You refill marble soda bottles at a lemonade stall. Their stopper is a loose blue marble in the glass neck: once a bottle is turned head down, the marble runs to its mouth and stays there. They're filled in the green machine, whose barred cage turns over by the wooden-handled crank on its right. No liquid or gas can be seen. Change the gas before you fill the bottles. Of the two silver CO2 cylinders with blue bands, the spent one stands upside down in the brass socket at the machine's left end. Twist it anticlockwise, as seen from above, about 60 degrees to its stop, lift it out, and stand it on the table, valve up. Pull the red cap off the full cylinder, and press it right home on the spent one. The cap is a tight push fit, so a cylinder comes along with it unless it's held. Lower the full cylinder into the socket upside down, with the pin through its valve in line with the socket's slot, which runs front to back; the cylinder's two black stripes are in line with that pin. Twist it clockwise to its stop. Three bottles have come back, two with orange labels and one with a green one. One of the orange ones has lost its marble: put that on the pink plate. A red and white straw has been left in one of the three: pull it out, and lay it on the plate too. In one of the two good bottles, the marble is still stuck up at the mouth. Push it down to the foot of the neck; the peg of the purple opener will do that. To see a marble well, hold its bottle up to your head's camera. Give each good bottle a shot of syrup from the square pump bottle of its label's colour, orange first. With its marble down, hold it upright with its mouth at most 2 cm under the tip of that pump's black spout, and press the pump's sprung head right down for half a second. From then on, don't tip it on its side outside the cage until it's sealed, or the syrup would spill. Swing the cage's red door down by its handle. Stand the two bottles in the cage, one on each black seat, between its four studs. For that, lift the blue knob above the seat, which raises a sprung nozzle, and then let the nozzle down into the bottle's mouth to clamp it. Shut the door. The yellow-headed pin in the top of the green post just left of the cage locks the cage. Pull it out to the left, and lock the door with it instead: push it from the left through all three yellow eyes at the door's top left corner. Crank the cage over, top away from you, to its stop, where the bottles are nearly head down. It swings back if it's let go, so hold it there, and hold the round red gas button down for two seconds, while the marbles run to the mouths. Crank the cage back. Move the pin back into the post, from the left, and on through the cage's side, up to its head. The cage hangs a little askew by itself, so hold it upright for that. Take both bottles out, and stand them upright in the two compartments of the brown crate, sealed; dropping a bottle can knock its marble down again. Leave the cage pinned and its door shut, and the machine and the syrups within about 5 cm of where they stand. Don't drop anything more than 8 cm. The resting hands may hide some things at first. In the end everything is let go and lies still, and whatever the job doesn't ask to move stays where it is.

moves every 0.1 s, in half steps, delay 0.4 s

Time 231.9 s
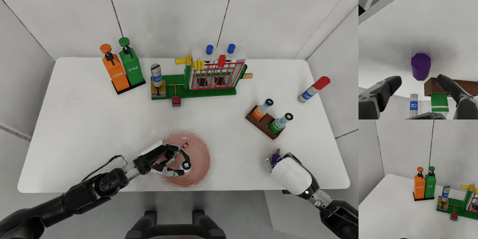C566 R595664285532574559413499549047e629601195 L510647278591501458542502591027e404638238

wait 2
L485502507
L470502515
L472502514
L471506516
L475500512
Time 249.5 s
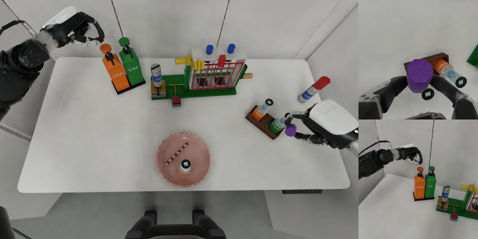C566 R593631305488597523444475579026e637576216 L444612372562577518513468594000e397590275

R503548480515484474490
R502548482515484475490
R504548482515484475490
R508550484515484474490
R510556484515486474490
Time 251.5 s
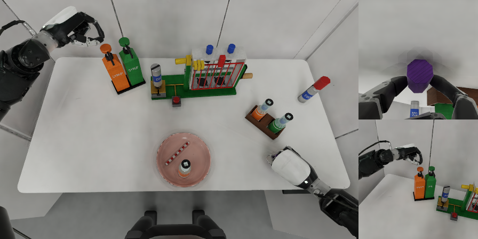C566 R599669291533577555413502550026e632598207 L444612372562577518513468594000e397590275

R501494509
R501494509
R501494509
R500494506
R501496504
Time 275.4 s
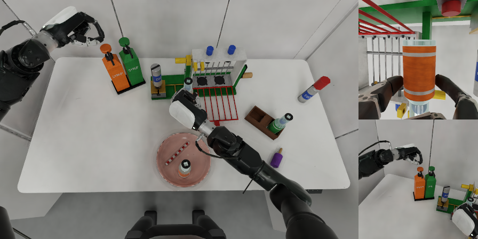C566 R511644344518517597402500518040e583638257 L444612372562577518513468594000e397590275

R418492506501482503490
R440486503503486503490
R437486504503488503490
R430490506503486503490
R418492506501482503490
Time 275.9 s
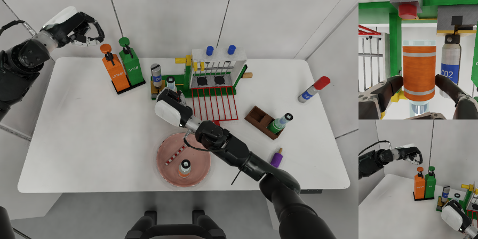C566 R496644346506517598400501506040e575636264 L444612372562577518513468594000e397590275

R438488502501486503490
R438488502503488503490
R431490504503488503490
R419494502502486501490e441476530
R437488499501488503490e460478524
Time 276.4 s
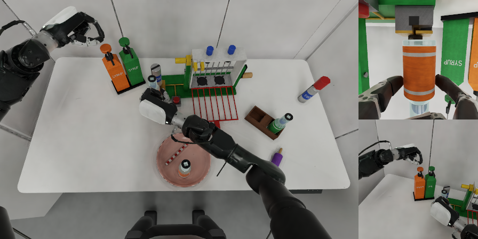C566 R481645347494517598400500494040e565634270 L444612372562577518513468594000e397590275

R437486499504488501490
R431492504504490501490
R425494504503490503490
R437490498503490503490
R458490513501494503490
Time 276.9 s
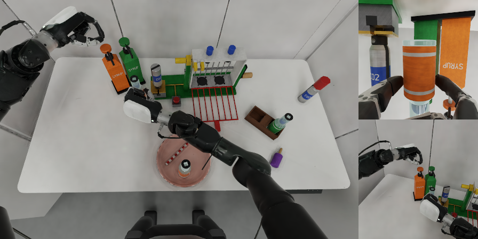C566 R467645347485517597401500485040e555630275 L444612372562577518513468594000e397590275

R472492526
R482492534
R482490528504498501490
R484488516
R487488514
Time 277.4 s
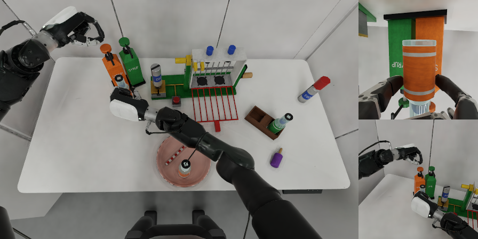C566 R455646349479517596402500479040e543626277 L444612372562577518513468594000e397590275

R488490515
R490490516
R490490516
R491490514
R490488511
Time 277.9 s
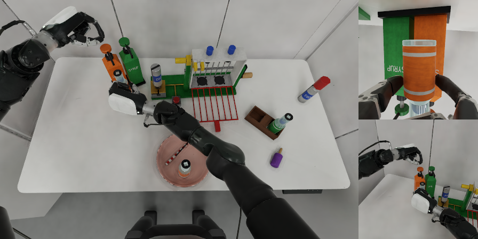C566 R453647354479516596402501478040e535622279 L444612372562577518513468594000e397590275

R490488505
R493488502
R494488498
R494490498
R494492498
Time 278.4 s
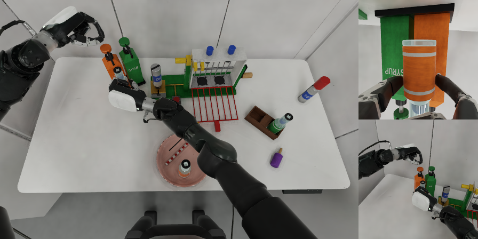C566 R452647358479516596402501478040e529618280 L444612372562577518513468594000e397590275

R497494501
R497492501
R496492499
R496496499
hold
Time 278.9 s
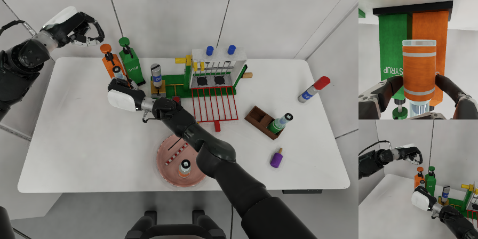C566 R452647357478516596402501478040e528618280 L444612372562577518513468594000e397590275

hold
hold
hold
R496496499
R496494499
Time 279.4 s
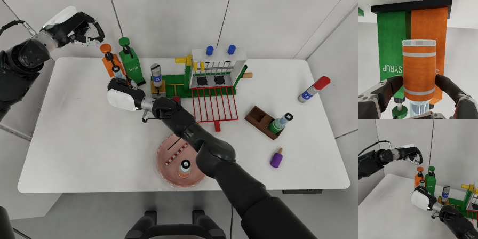C566 R451646357478515596402500478040e528617280 L444612372562577518513468594000e397590275

R496496499
hold
R504504501
R506506502
R504506501
R504506501
R504506501
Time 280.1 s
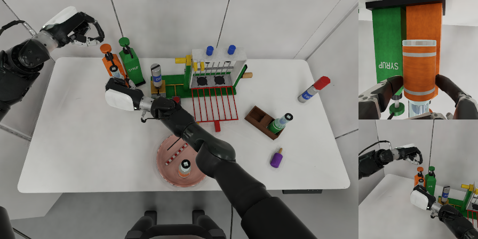C566 R450644357477515596403499476040e528617280 L444612372562577518513468594000e397590275

R502504501
hold
hold
hold
L502520501
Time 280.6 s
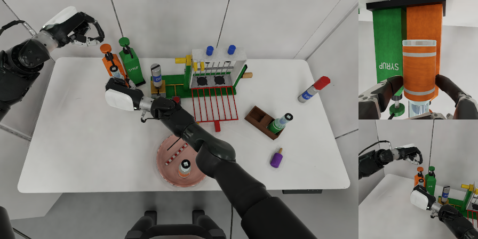C566 R450645357477515596403499477040e528617280 L444612372562577518513468594000e397590275

L500536500
L503540499
L503538499
L502530501
L502522501
L503522499
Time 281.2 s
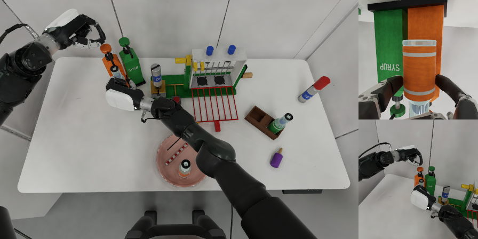C566 R450645357477515596403500477040e528617280 L444615372562577518513468594000e397592275

L503526499
L501526498
L501528498
L501530498
L501532496
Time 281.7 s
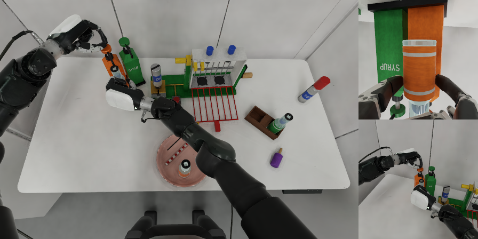C566 R450645357477515596403500477040e528617280 L444619373562576519513466593000e398594275

L501526496
L501522496
L501520496
L501520496
L501520496
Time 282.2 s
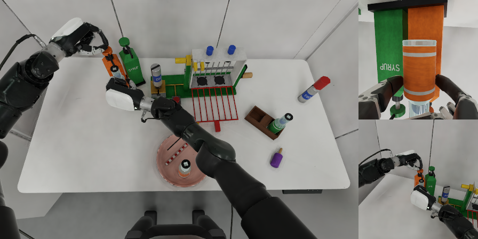C566 R450645357477515596403500477040e528617280 L444621373563576519513466593000e399596275

L501518496
L499514497
L501514498
L501514496
L501512496
L501512496
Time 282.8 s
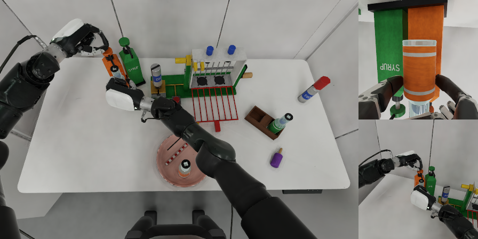C566 R450645357477515596403500477040e528617280 L444622373562576519513466593000e399596275

L501514496
L501514496
L501512496
L499512497
L501514496
L501512496
L501512496
L501514496
L499512497
L499512497
L501512496
L501494496
L499474497
L499456496
L499442497
L501436498
L500430500
L498440506
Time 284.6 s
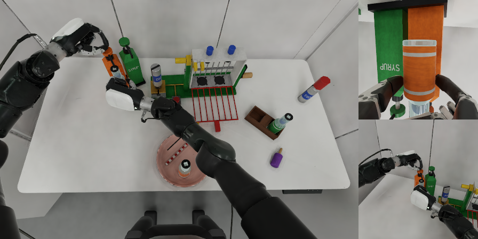C566 R450645357477515596403500477040e528617280 L444620373562577518512468594000e399595275

L497452508507500498500
L498466506
L499472504
L497472503
L497472503
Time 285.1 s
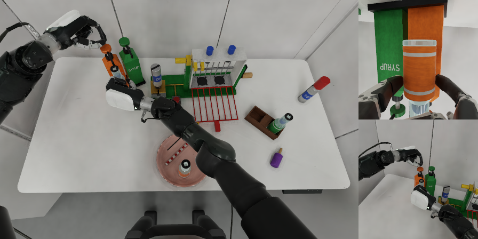C566 R450645357477515596403500477040e528617280 L445615372560578515514471595000e397591276

L497480503
L501486503
L501492503
L500496500
hold
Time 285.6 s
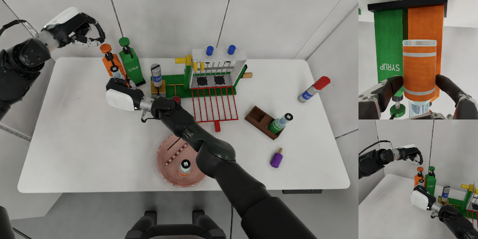C566 R450645357477515596403500477040e528617280 L444612372561578516513470594000e397590276

hold
hold
hold
R505498480 L531496496507506511540
R509496463 L560492493515514524540
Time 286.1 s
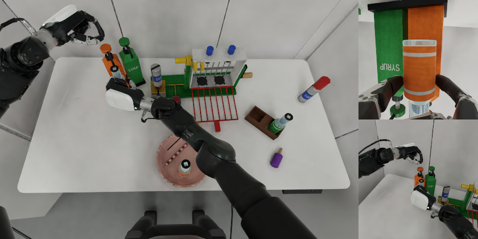C566 R450645357477515596403500477040e529618280 L444611372561577517513469594000e397589276

R508502465 L555488494511514518527
R522506459 L561490494511514518509
R536506451 L568494494516516527506
R530502462 L555496494511512517500
R547508480 L566494491511516517500
R566506493 L570498494516516527500
R554506497 L554498495511512518500
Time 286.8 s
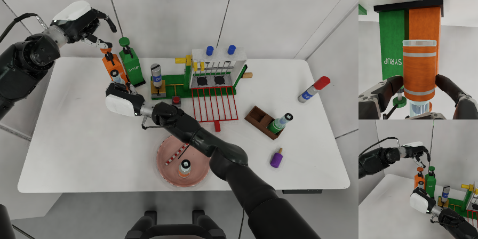C566 R452643350477515596403499477040e540624279 L453610371549585520526464589036e399587278

R561508502 L566496491511516517500
R566506497 L573498491516516527500
R550502496 L557500494511512518500
R559506501 L569498490511516518500e533504520
R566504497 L573500491516516527500e540504524
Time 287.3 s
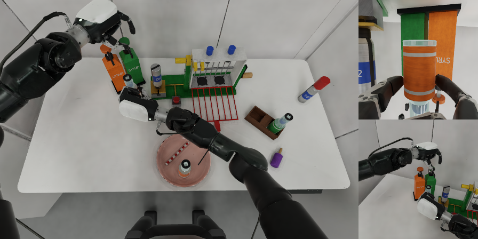C566 R464643347477514596403500477040e554628277 L467609370537590524543461581036e403585282

R549500493 L560502491509512516500
R559504499 L570500488511516517500
R567504496 L571504491514518526500
R549502493 L556504492511512518500
R558504497 L565500490511514518500e542502519
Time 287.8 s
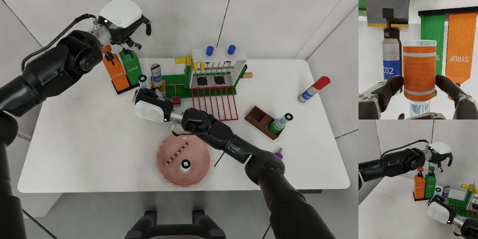C566 R477643346478514596403500477040e566629275 L479609369522592532558461571036e410584286

R567502496497502501490 L571504491514516526500e552504522
R549500493 L561506489509514518500
R559502499e548488489 L568502487511516518500
R568498494e558484486 L572504489516516527500
R549498493 L556504492511512518500
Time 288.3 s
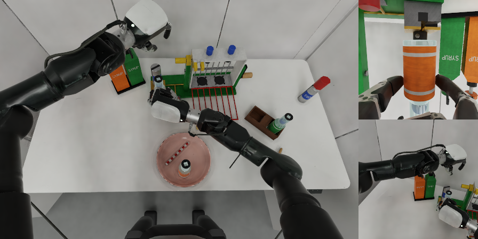C566 R490643345477515596403499477040e578628272 L492610368506591541573468560036e419582291

R558502497499504497490 L565502489511514518500e549504512
R563500494 L571504491516516527500e561502514
R550498496 L556506490509512518500
R559500499 L567504485511514518500
R568494498501504503490 L572506489516516527500
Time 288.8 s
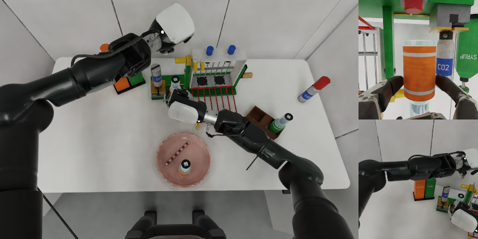C566 R503643345479515597402500479040e588626269 L505610366498587549584474548036e428581294

R551496499 L554504489510512520500
R558498503 L561506487510514520500
R565496501500502500490 L571506491516516527500e568494504
R552496503 L553506493512512521500e552500503
R554500514503506499490 L539518497504510512500
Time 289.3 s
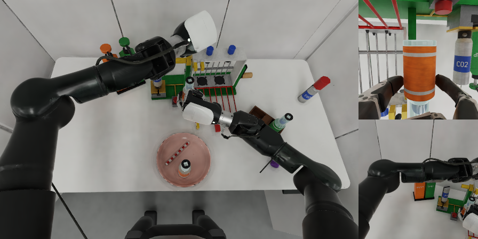C566 R517642345481515597402500481040e597624265 L519612364488579560592487536036e441579297

R549500517502506501490e509504486 L521524512504506508500
R549500517e507506486 L512524521504502508500
R534502512 L507516511502502505500
R516510516 L504514506
R504514520 L502512505
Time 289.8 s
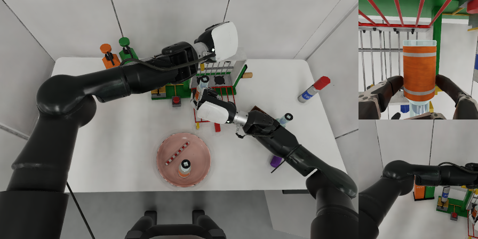C566 R527641346482514597402500482040e602622263 L528613364483572567596497527036e450579298

R500512523 L500512506
R497504520 L502512505
R496502518 L503512503
R499502516e479512506 L501510503
R499504516e480514504 L501510503
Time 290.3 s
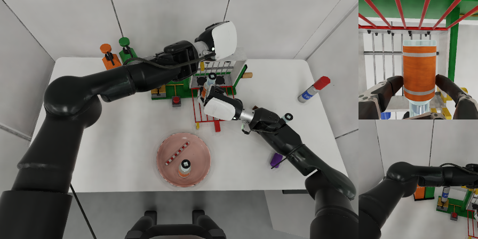C566 R533643350484514598401500484040e601622262 L528615367482571568596499527037e453579298

R499506515 L501510503
R501506511 L502510501
R501502504 L503508499
L504506499
L504506499
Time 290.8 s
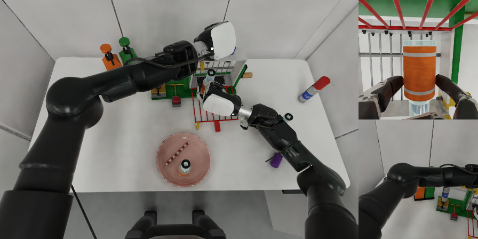C566 R532643354484513598401500484040e597624265 L528617369482571568596499527037e454580297

L505504498
L503504497
hold
hold
hold
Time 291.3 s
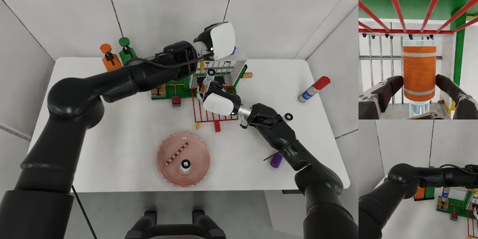C566 R532644355484514598401500484040e596624265 L528617369482571568596499527037e454580297

hold
hold
L500500500500500500492
L500500500500500500492
L500500500500500500484
L500500500500500500484
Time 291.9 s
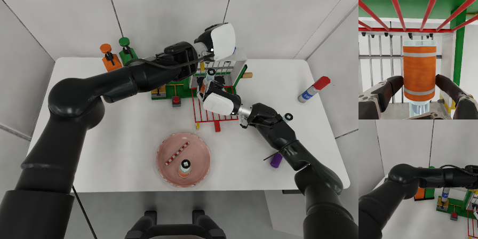C566 R532644355484514598401499484040e596624265 L528618369482571568596499527037e454581297

L500500500500500500486
L500500500500500500488
L500498500500500500489
L500500500500500500493
L500498500500500500493
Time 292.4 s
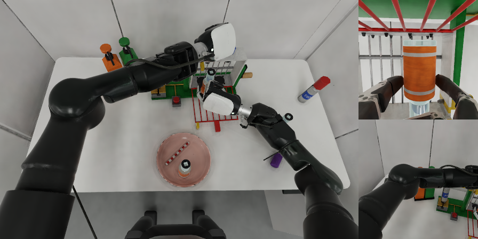C566 R532644355484514598401499484040e596624265 L529618369482570569596499526021e454581297

L500500500500500500493
hold
hold
hold
L500486500
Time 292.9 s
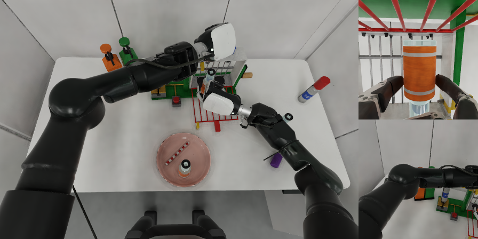C566 R532644355484514598401499484040e596624265 L529618369482570569596499527020e454580297

L500474500
L501468498
L501462496
L501470496
L501484496
L501492496
L501494496
L501494496
L501496498
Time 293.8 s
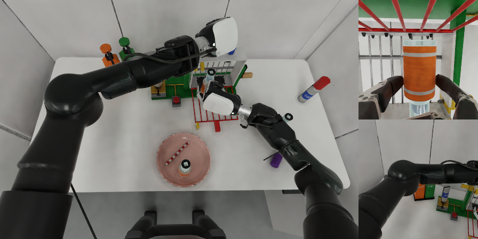C566 R532644355484514598401499484040e596624266 L529613369481570569596500527020e454578298

L501496496
L501496496
L501496498
L501496498
L501494498
L501496496
L501496496
R496502524502500501490 L501496498
R492502542 L501496498
R492496542504502501490 L501494496
R491488537 L501494496
R493490533 L501496496
R495492526 L501496498
R497492522 L501496498
R495492520 L501496498
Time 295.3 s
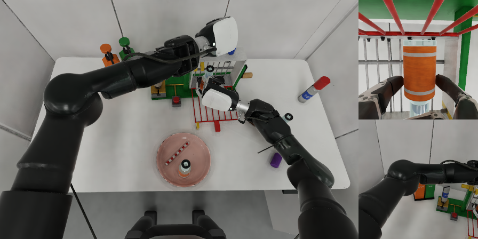C566 R532645360484514598401499484040e591624270 L529613369481570569596500527020e454577298

R495492521 L501496496
R494492519 L501496496
R494494519 L501496498
R496494518 L501496498
R497494516 L501496496
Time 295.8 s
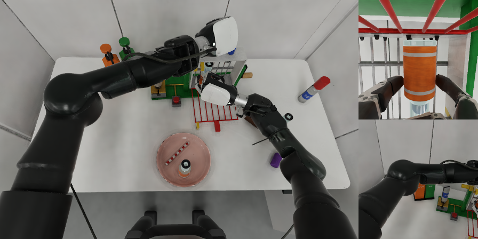C566 R531645365485513598401500485040e586622274 L529613369481570569596500527020e454577298

R499494510 L501496498
R498492506 L501496498
R499492502 L501496496
R499494502 L501496498
R499494502 L501496498
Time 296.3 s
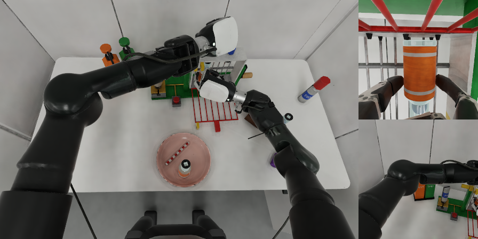C566 R530645368484513598401500484040e582621277 L529613369481570569596500527020e454577298

R501494503 L501496496
R501494503 L501496496
R499494502 L501496498
R497496501 L503496497
Re494506498 L501496498
L501496498
L501496496
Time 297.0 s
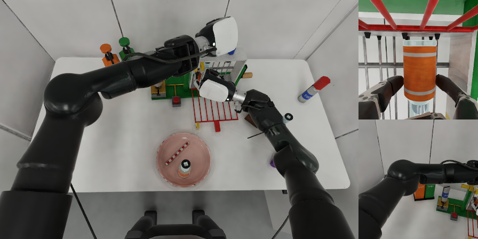C566 R530645369484513598401500484040e582621278 L529613369481570569596500527020e454577298

R499506496 L501496496
R499506497 L501496498
L501496498
L501496498
L501496496
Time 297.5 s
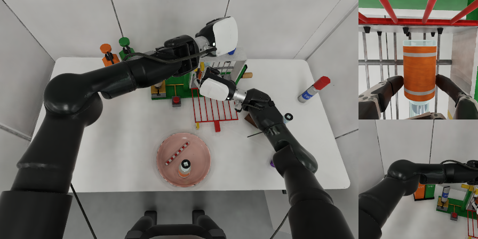C566 R530644369485512598401500485040e581621278 L529613369481570569596500527020e454577298

L501496498
L501496498
L501496498
L501496498
R499504497 L501496496
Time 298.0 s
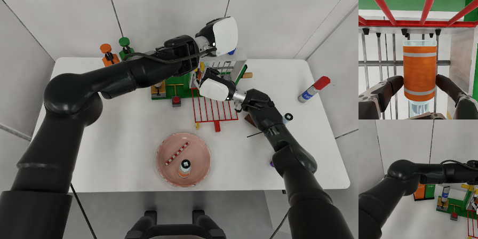C566 R530644369485512598401499485040e581621277 L529613369481570569596500527020e454577298

R497506497 L501496496
R499510497 L501496498
R500512500 L501496498
R500512500 L501496496
R500512500 L501496496
R498508499 L501496498
R498506499 L501496498
R498504499 L503496497
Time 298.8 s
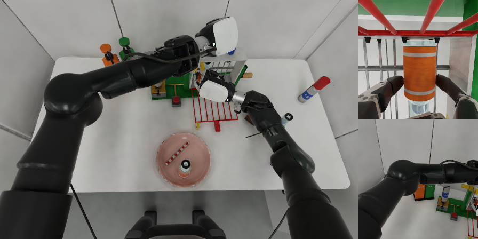C566 R530646369485513598401499485040e580622277 L529613369481570569596500527020e454577298

R498504499 L503496497
R498506499 L501496498
R498506499 L501496498
R499504497 L503496497
R501504498 L503496497
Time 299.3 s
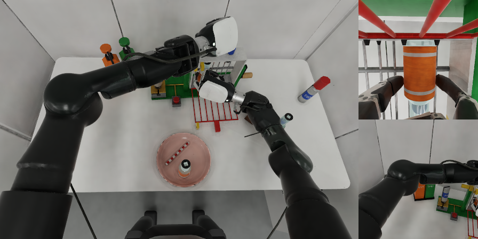C566 R530647369484512598401499484040e579622278 L529613369481570569596500527020e454577298

L501496498
L501496496
L501496498
L501496498
L503496497
L501506498
L501512498
L503514499
L503514499
L501516498
L501512498
L501512498
L503514499
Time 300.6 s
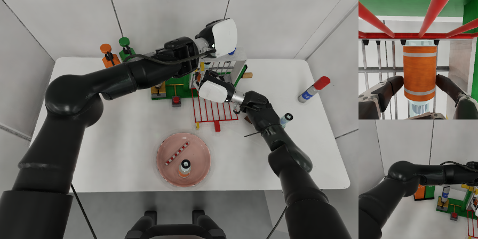C566 R530647369484512598401499485040e579622278 L528614369481570569596499527020e454578298

L503510499
L500506500
hold
hold
hold
